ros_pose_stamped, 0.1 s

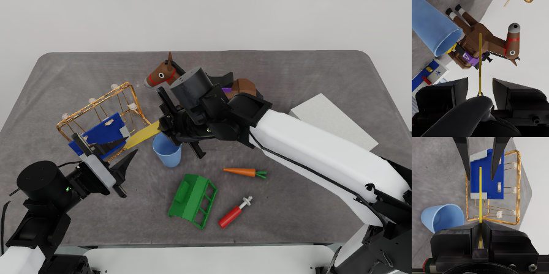R 298 103 239, 35 64 -68, 52 47 71, 3. L 271 185 205, 77 -61 -17, 52 47 71, 35. Camera -5 8 695, 52 -1 -85, -1 -100 0
right_pose: {position: {x: 0.2977, y: 0.1035, z: 0.2386}, orientation: {x: 0.329, y: 0.856, z: 0.395, w: 0.056}}
right_gripper: {position: 0.0030}
left_pose: {position: {x: 0.2708, y: 0.1849, z: 0.2049}, orientation: {x: 0.515, y: 0.565, z: 0.044, w: 0.643}}
left_gripper: {position: 0.0347}

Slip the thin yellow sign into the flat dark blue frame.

right_pose: {position: {x: 0.2978, y: 0.1036, z: 0.2388}, orientation: {x: 0.329, y: 0.856, z: 0.395, w: 0.056}}
right_gripper: {position: 0.0000}
left_pose: {position: {x: 0.2725, y: 0.1839, z: 0.2068}, orientation: {x: 0.513, y: 0.563, z: 0.046, w: 0.646}}
left_gripper: {position: 0.0296}
